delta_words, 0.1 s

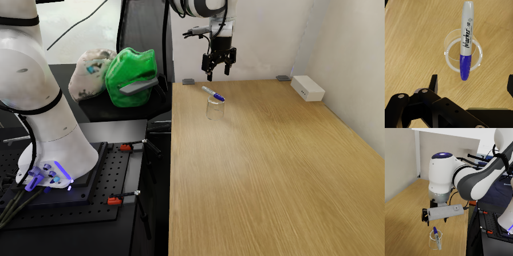R 99 348 736, 0 100 -1, 81 0 59, 87. Camera 529, 0 63 77, 100 1 0

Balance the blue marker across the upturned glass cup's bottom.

R left 3 up 13 away 2 ccw 1 open 1
